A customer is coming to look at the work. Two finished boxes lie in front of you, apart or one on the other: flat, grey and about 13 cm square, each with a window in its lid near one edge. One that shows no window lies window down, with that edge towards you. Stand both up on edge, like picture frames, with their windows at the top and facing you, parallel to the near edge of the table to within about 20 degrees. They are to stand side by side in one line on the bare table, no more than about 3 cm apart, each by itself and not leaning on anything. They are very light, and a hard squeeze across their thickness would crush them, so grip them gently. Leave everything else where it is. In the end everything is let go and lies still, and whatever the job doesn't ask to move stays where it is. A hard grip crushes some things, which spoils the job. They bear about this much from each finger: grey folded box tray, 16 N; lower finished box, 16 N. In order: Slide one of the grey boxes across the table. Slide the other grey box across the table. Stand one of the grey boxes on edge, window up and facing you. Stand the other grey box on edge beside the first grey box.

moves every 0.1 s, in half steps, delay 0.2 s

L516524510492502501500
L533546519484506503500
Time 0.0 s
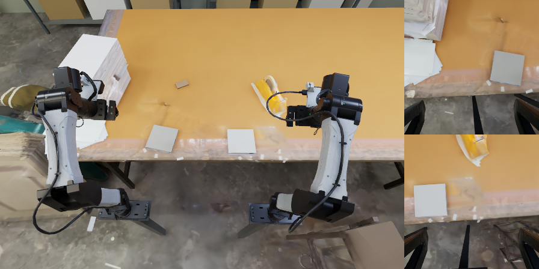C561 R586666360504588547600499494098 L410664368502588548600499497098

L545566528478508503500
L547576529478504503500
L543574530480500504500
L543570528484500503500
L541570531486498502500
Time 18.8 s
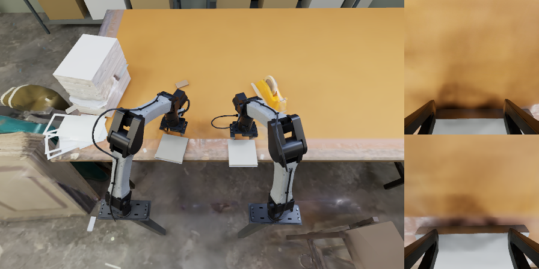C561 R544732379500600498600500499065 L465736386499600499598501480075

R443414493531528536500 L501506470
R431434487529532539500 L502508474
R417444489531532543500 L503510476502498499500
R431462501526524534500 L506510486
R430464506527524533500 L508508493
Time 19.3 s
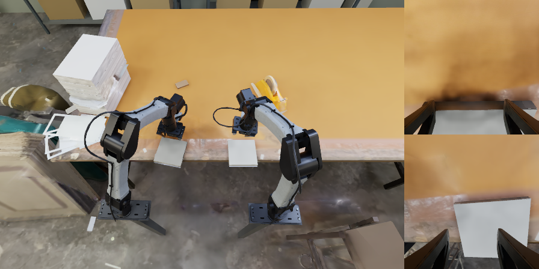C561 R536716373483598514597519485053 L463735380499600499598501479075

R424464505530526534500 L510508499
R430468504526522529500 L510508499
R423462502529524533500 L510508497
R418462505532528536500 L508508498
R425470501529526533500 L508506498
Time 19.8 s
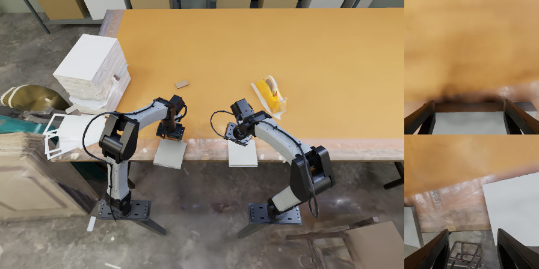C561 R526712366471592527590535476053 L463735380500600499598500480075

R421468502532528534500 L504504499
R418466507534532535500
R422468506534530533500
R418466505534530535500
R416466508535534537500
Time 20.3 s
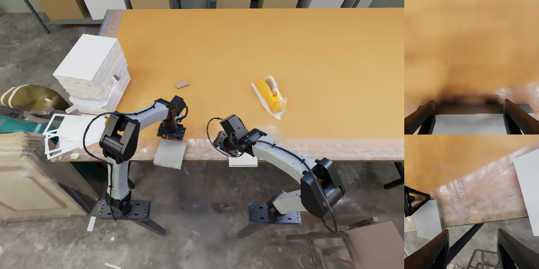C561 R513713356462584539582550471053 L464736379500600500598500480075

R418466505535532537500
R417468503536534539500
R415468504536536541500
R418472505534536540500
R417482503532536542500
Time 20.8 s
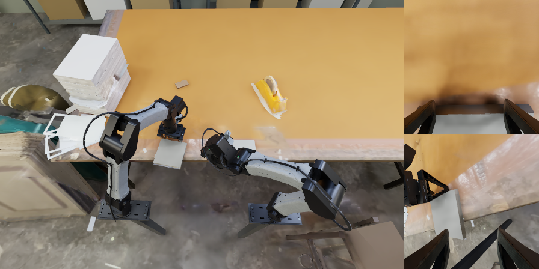C561 R499714349457572554570565470053 L464736379500600500598500480075

R418486501533538544500
R424484499531536543500
R422484498531536545500
R420484498532538548500
R429484500531534545500
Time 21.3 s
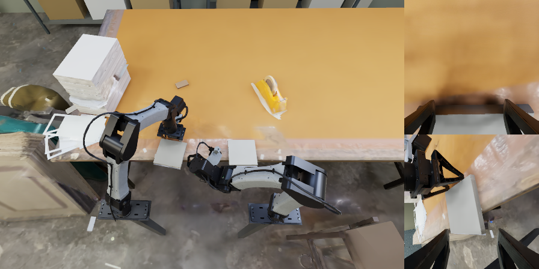C561 R486718343456558569556577471053 L464736379500600500598500480075

R423484497530536549500
R418478499532538555500
R425476501529532552500
R435486500528532548500
R446486503525532546500
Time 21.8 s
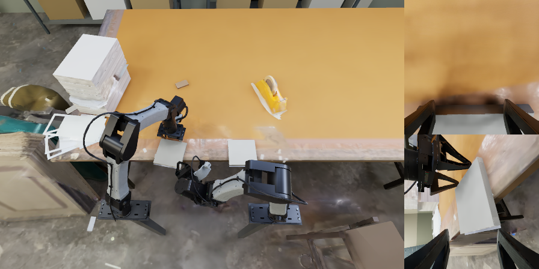C561 R473725338459540582539589476053 L464736379500600500598500480075

R446492501525530545500
R462490500520522538500
R473490502517520534500
R478490505516520531500
R473494502515518527500
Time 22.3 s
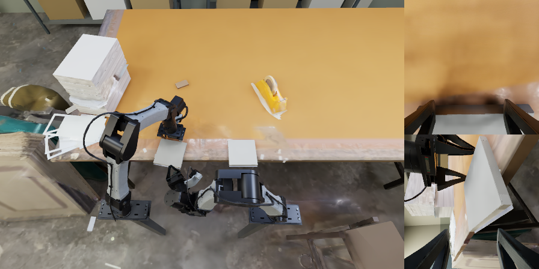C561 R465728337464524590522596483053 L464736379500600500598500480075

R479500498514514523500
R483500499512514519500
R485502499512512517500
R483502499512512517500
R484504497509512516500
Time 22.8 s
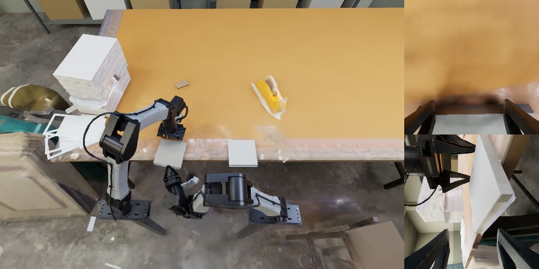C561 R462730338468515593511599488053 L464736379500600500598500480075

R491502497509510514500
R495498497506506511500
R497498499505506509500
R497500499504504507500
R499502498504504505500
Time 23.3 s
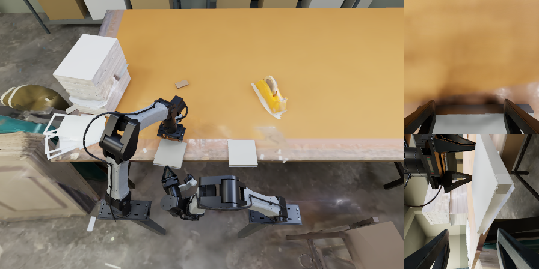C561 R460730338470511595506599491053 L464736379500600500598500480075

R497504499504504505500
R499504496
hold
R497496499
hold
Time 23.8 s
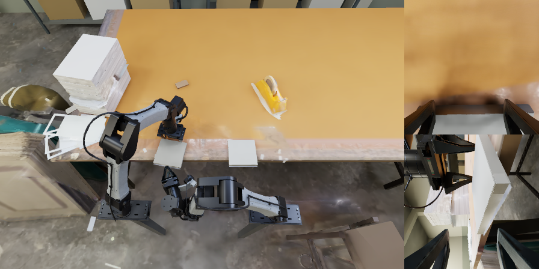C561 R460731337471508595504600492053 L464736379500600500598500480075

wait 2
R502504499
R503504501
R502516506502500499500 L489474512502498499500
R500528513504500501500 L480448521502494499500
R500536519506500500500 L471424534506492498500
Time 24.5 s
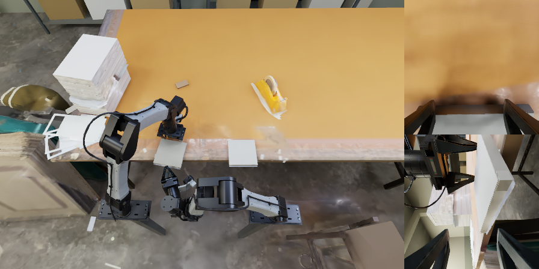C561 R460730337472508596503600493053 L464736379500600500598500480075

R499522515505498503500 L478428536508494498500
R495502525506498506500 L462428533512492498500
R487490531507498508500 L448426527512490498500
R483494539507496508500 L435414533516486499500
R486496530506496504500 L446422534518488498500
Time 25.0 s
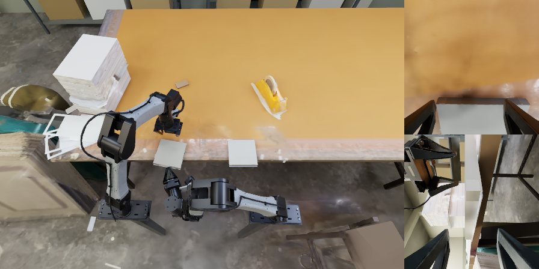C561 R460737340472504596504600496053 L459729383499600499599500485075

R488496527505496503500 L444424535518490498500
R485492526503494503500 L438430530518492498500
R482492529501494502500 L429428533518492498500
R488494527 L437434533518492498500
R489498518500496500484 L446438528517496501500
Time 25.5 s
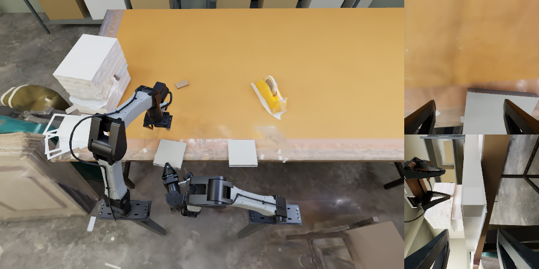C561 R459737346473501596502600499053 L447720387500600503600500494075

R490498507500494500484 L455444525515498501500
R490500503500494500492 L457448522515498501500
R492502502 L457448524516496499500
R494502502 L461448523516496499500
R494502502 L469450521516498499500
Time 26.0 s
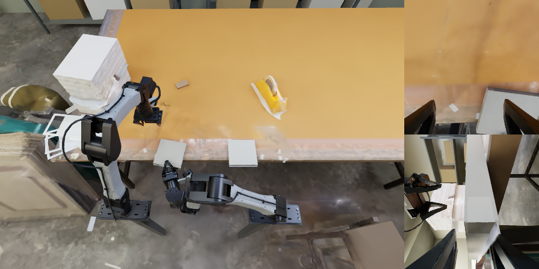C561 R458736348473501596501600499037 L438716389500600506600500498075

R495502504 L475452521515500500500
R497502503 L477454520515500500500
L477454520515498500500
L476456518515498500500
R500500500 L480458517515498500500
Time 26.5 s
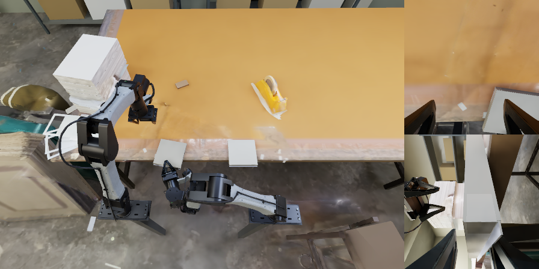C561 R457736348471501596501600499037 L434714390500600507600500499075

L487458517515500500500
R501500502500502500480 L491458518515500500500
R501500502500502500480 L493460517515500500500
R501500502500502500489 L491460518515500500500
L493462517515500500500
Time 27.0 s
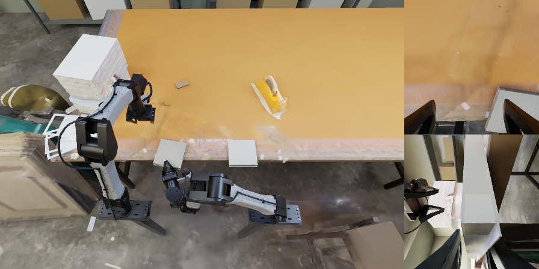C561 R457736348471501596501600499018 L433713390500600507600500500075

L492466515515500500500
L495478510509500501500
R502498499500500500494 L496492506
R502500499500500500494 L497502505
L499506503
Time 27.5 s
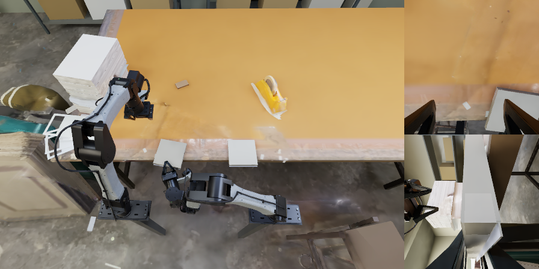C561 R457736348471502596501600499015 L432708392500599513600500499075

L499508503
L501508502
L501508502
L501506502
L500508500
L500506500
L500506500
L500508500
L500506500
hold
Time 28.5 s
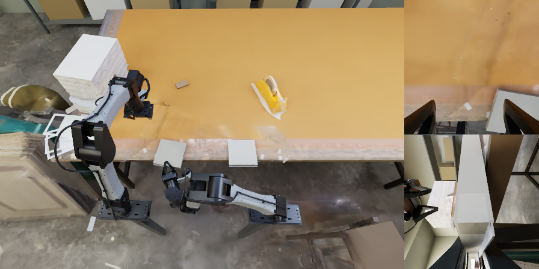C561 R457736348471502596501600499014 L432708392500599513600500499075

hold
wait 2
R504452505499500498500
R509406508499498496500
R519372519493492485500
R518348530486486481500
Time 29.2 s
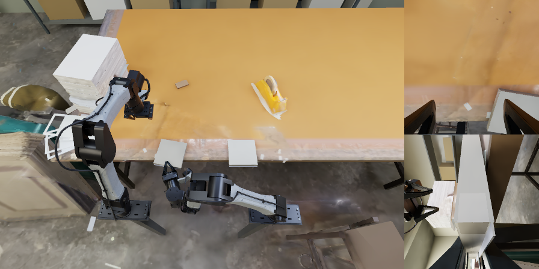C561 R459735348471503596506600498014 L432708392500599513600500499075

R524364536476482476500
R531402538467478471500
R539446538457478465500
R547476535449478464500
R553488533443482466500
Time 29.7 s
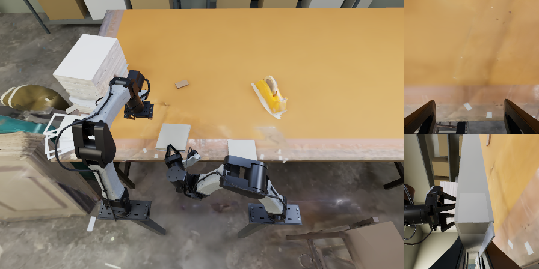C561 R466705358466517592516598488014 L432708392500599513600500499075

R552484532440484475500
R550478530438488484500
R553480527438490489500
R554482523437492493500
R554484518436494497500
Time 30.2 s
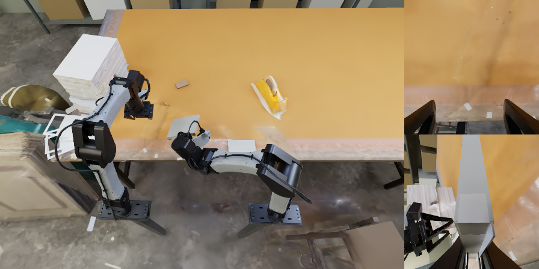C561 R477702370467551579532585458014 L432708392500599513600500499075

R554482516437498501500
R553478515439502505500
R549484514440504509500
R546500513438506509500
R545514509436506510500
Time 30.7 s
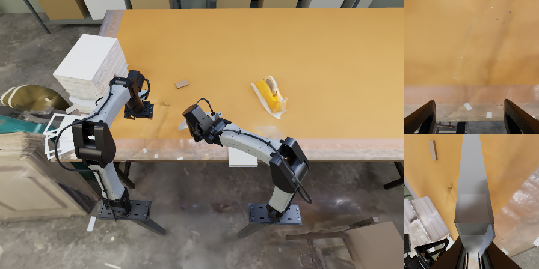C561 R489698380468575557531566431014 L432708392500599513600500499075

R542512507437508512500
R537506505440510515500
R535500505442512516500
R533502504443516518500
R530504503443518520500
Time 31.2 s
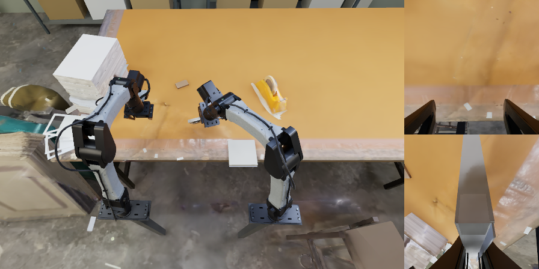C561 R499701388467589531521539410014 L432708392500599513600500499075

R530504501444520522500
R527504500444520522500
R513496489457514518500
R509496489469510514500
R508496487478506509500
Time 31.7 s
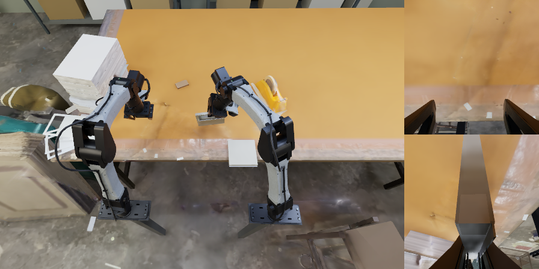C561 R507705395459591509506513401014 L432708392500599513600500499075

R507494496484504509500
R509496501488504508500
R512496505489506506500
R509496503489504506500
R505494503492502507500
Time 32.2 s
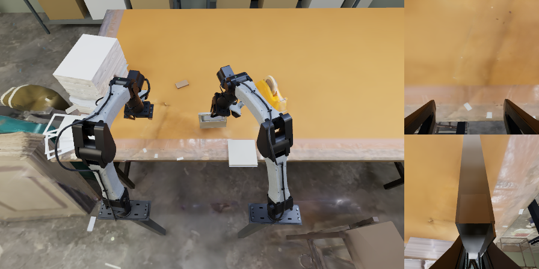C561 R510707394457590502503503400014 L432708392500599513600500499075

R505494503492502507500
R504492501493502504500
R499490498495502504500
R496488495
R496488493
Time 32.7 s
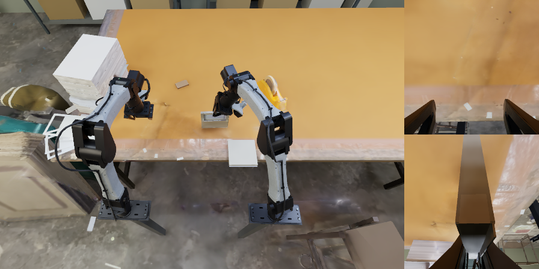C561 R512708396455589500501501400014 L432708392500599513600500499075

R496488493
R496488493
R496488495
R497490497
R499496496
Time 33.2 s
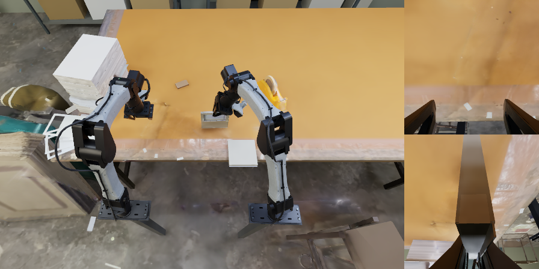C561 R512707396454589499501500400014 L432708392500599513600500499075

hold
hold
hold
hold
R500506500 L530490497506494487477
R500514500 L559480494512488477477
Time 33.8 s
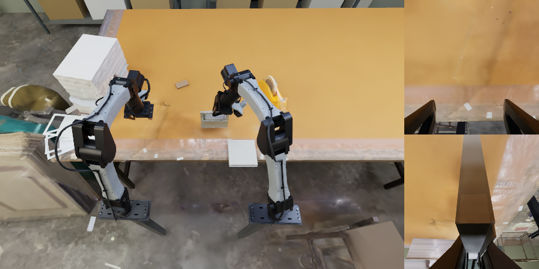C561 R511706396454589499501499400014 L432708392500599513600500499075

R500514500 L557478494512488477488
R500518500 L574466489516486472500
R499518503 L584460488519484469500
R499516503 L575468484516484472500
R499510503 L583468484517484469500
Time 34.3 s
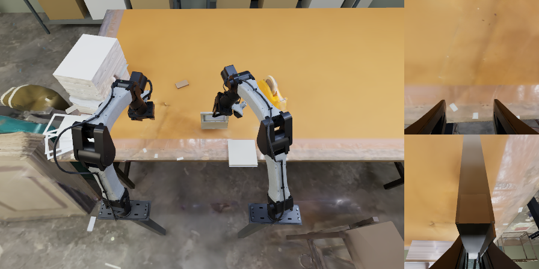C561 R512709395454589498501498400014 L440708390509598517599490506052

R499504504 L584470481519482469500
L578474481518484471500
L584470479519482469500
L586470481521480466500
R500502500 L582474480519482469500
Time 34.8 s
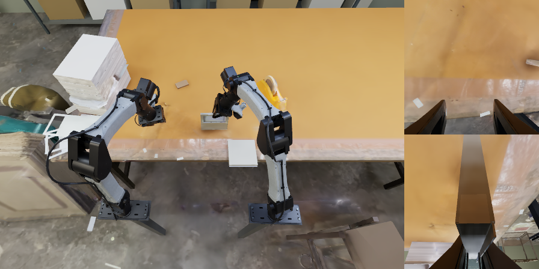C561 R511710395454589498501498400014 L453705384522594525596475512052

R500500500500500500532 L587474476521482466500
R500496500503500501532 L588474478521480466500
R501494502503500501518 L582476476521480466500
R500494500 L585476477521480466500
R500492500 L583476478523478465500
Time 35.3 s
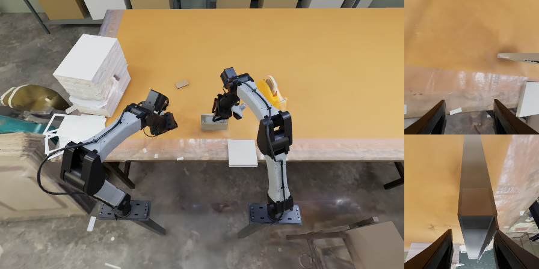C561 R511711395454589498501498400045 L468706375534588534589459517052

R500492500 L580476481523478467500
R500492500 L580476481523478465500
R500492500 L580476481524476465500
R500492500 L574476482523476465500
R500468500 L577476479524476463500
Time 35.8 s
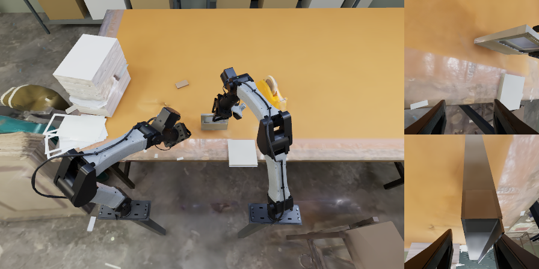C561 R511711396454589498501498400045 L483708366543579543581445520052

R500446500 L579474483523474461500
R500432500 L574474482524476463500
R510436493501498491500 L576476482523474461500
R521456481500496481500 L578484481523474461500
R528474476498496475500 L572494481520474464500
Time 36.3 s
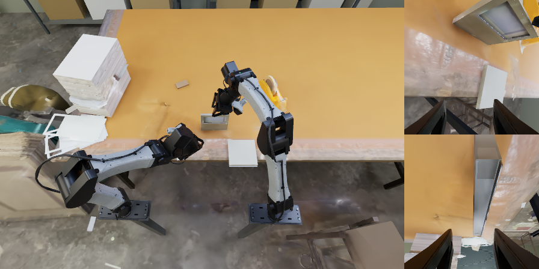C561 R511699397452588503501504400045 L497709357551567553569431521052

R551482475502496468500 L572496481519474462500
R569482472509492463500 L572492481521472460500
R575480472511492463500 L570492482519474460500
R588474472516492463500 L565492481519476460500
R593476474514492466500 L560492485518476458500
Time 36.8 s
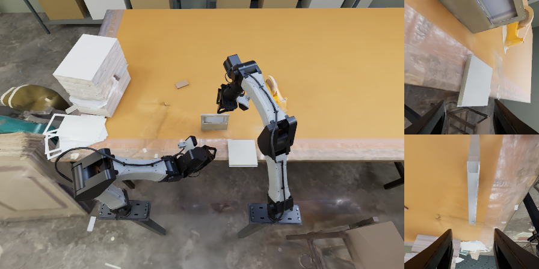C561 R518692393464593506503507400045 L511715349555555563557420520052

R602486478512492465500 L560492485518476458500
R582496488508494472500 L545488490514480466500
R580500489508494472500 L546484492514480464500
R584500488509492474500 L552480492515480462500
R596494484509492474500 L563488486516480459500
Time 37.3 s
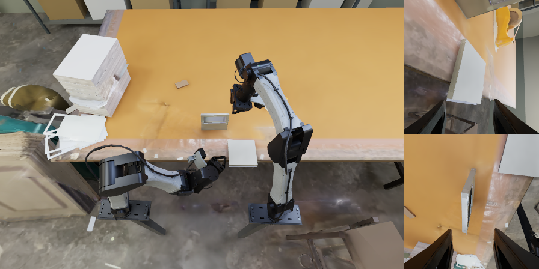C561 R533686388477597513507515401045 L520721344555542572544412518052

R578492494510494478500 L548486487514484466500
R578490494510494478500 L544486492514484464500
R580496493507492477500 L544484494513482462500
R587498491507492477500 L551494490513482462500
R578498496508494479500 L540496487510486467500
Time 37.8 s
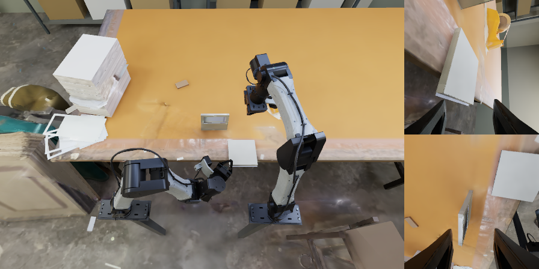C561 R547683385486597518511519402046 L529725342554529579530405514052

R568498495507492481500 L531492492511488469500
R556500499507492483500 L525488498510488472500
R552502500505494484500 L525490498509488474500
R551502502503494484500 L521492493508492479500
R544502505504496486500 L518492492507492483500
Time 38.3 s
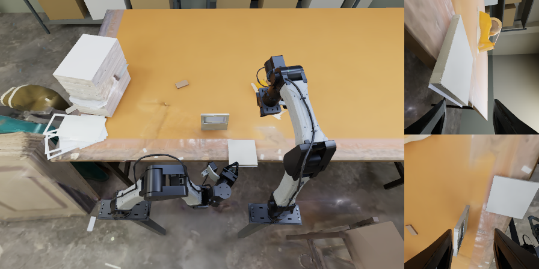C561 R559681382493597522514522404046 L535729341552518584516402510052

R537504503502496487500 L515494493508494485500
R532504502503496489500 L513494494506496487500
R530502503503496489500 L512496492505496490500
R531504505501496489500 L511496490505496490500
R531504505501498489500 L513498489505496490500
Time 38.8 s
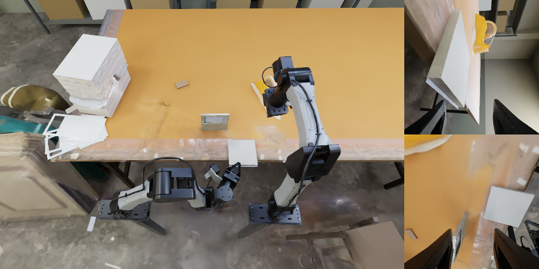C561 R565681381496597523516524404046 L537730341550512586510401508052

R525506505501498489500 L510500491504498492500
R518506505501498491500 L506498492504498494500
R514506506499498492500 L506494492
R513506506499498492500 L506494492
R513506508499498492500 L505496490
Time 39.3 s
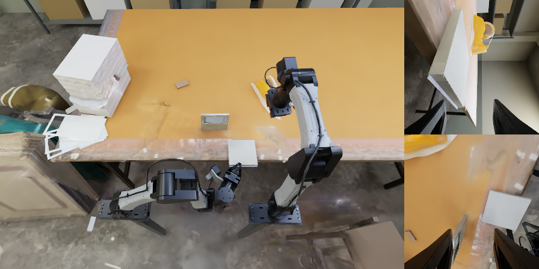C561 R567680380497597524517524404046 L538731341549509587506400507052

R513506508499500492500 L505496490
R511506509500500494500 L504498492
R509506508 L503498495
R504506507
R502506506
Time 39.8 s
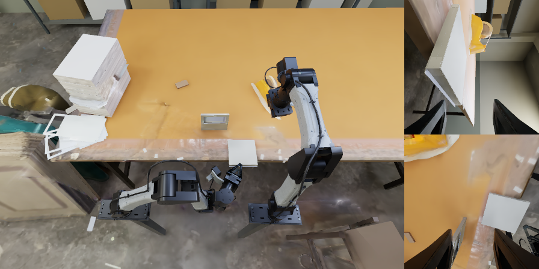C561 R568680381499597524518524405046 L539730339549507587505400506052

R499506504
R499506503
hold
hold
hold
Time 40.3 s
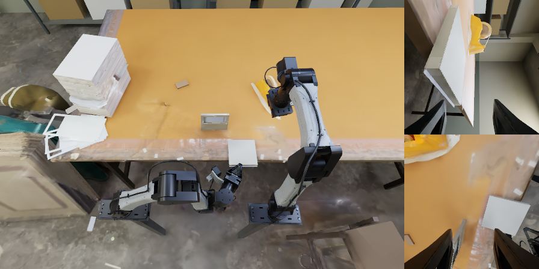C561 R569681381500597524518523404046 L539730339549507587505400506052

hold
L505518503502502499500
L511536503504502499500
L519544513508502498500
L521538520509502495500
L517514522508504493500
L515494529506502492500
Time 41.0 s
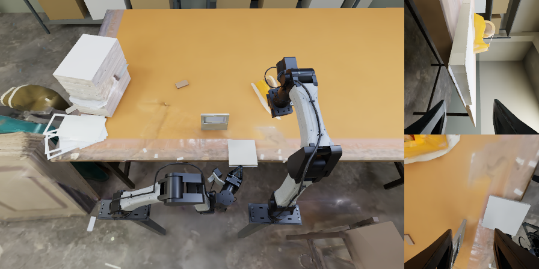C561 R569681381500597524518523404046 L541738340549505587505400503052

L515486533504502492500
L517486532503502495500
L513494527
L510502524502504499484
L511504522503504501484
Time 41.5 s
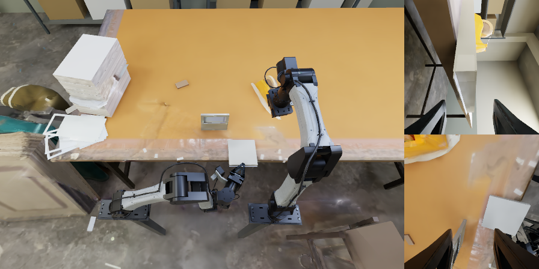C561 R569681381500597524518523404046 L544737344549501587501400500052

L511504522501502502491
L509500520
L507500517
L504504513
L502506512
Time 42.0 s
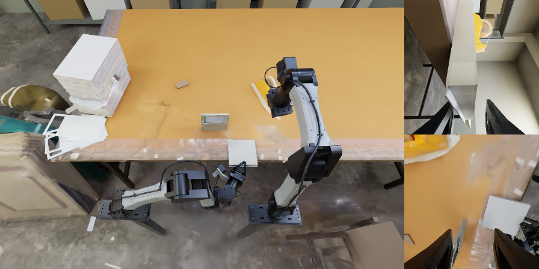C561 R569681381500597524518523404046 L546737346550500587500400500036

L501508510
L499508511499502504480
L501506508499502504480
L500504506501502502490
hold
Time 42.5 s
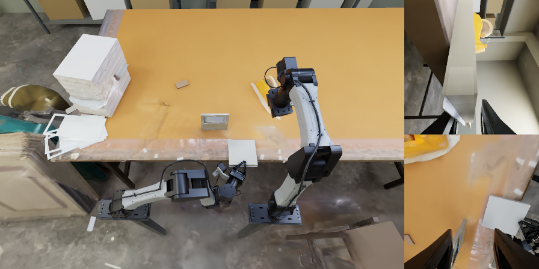C561 R568681381500597524518523404046 L546737348550501587501400500017

hold
hold
L499500498500500500494
L498500501500500500494
hold
